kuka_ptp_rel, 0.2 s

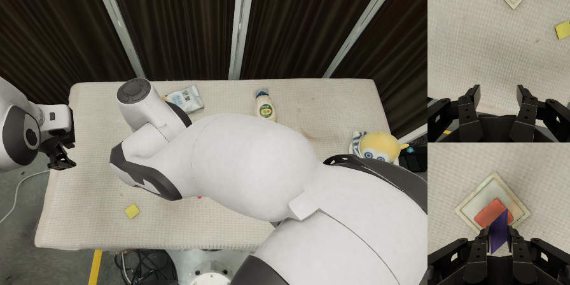R joints 28 26 12 -113 -7 138 -23, 471 144 102, 0 1 -100, 38 -92 -1, 22. L joints 28 -5 -10 -143 -2 139 47, 437 395 169, 0 0 -100, -95 -30 0, 51. Camera 173 -24 850, 41 2 -91, 2 -100 -1

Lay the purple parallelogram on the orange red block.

R: PTP_REL {A1 0.41, A2 1.68, A3 -0.02, A4 1.32, A5 -0.51, A6 0.37, A7 0.65}
R: GRIP(0.0)
